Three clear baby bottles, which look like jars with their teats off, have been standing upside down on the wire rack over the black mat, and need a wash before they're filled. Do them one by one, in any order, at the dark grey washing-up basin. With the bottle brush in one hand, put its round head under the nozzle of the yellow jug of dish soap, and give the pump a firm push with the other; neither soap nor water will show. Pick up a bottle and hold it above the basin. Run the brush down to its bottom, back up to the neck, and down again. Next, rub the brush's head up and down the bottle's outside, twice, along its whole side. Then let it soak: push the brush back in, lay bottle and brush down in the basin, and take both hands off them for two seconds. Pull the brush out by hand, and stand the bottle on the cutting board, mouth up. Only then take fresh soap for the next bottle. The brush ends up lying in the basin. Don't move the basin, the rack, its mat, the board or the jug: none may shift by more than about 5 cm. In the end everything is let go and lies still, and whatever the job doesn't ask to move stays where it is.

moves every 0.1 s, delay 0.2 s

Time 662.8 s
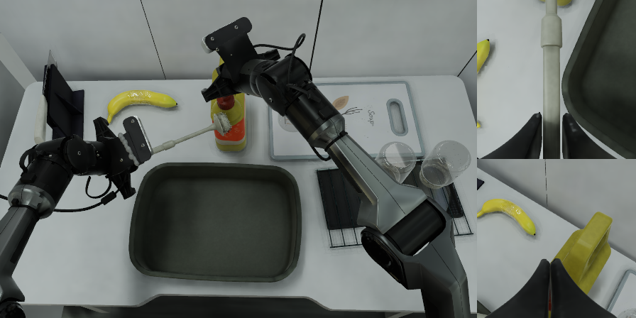C562 R472645377461566564582495556000 L431676349523585547541535416015

R502502499
R502503500
R501502500
hold
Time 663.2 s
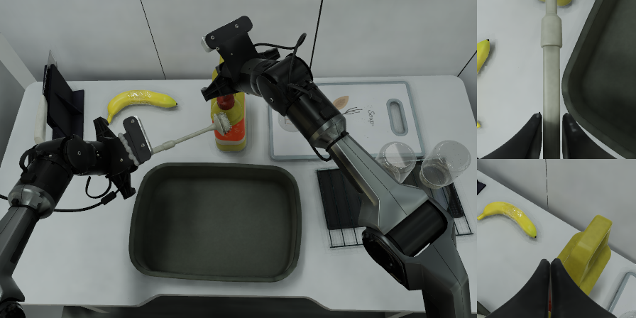C562 R473645377461566564582495557000 L431676349523585547541535416015

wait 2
R505501498500500499540 L500500495
R510501496500501499540 L500501491
R521502492500502500540 L498503480499502500490
R530501490500503500540 L496504470498504501490
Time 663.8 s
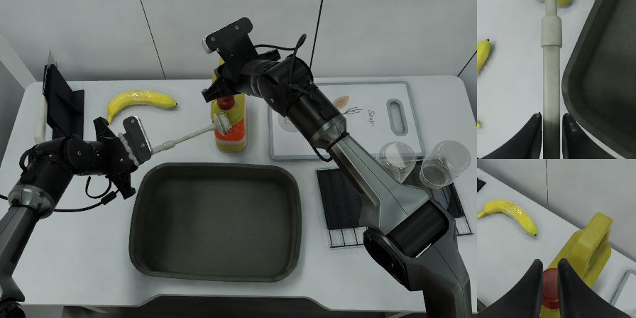C562 R473645376461567563582494557029 L431676348523585547541535416015

R538500490501504501540 L493507464496508502490
R540500489502505502540 L489510461493512503490
R540500488504505503525 L488514458491514502490
R539501488504505503510 L487515458490515501490
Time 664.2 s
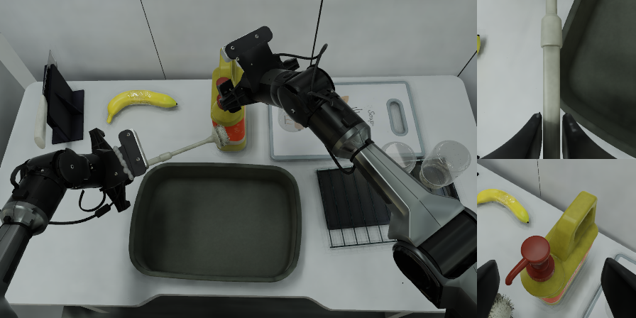C562 R484646371463567564584494554088 L428677341524587544536534413015

R538501488505505503500 L488515458490514499490
R539500488505505504500 L489514458490514497490
R539501488506506504500 L490514458491512495490
R539501488506506504500 L491513458491511493490
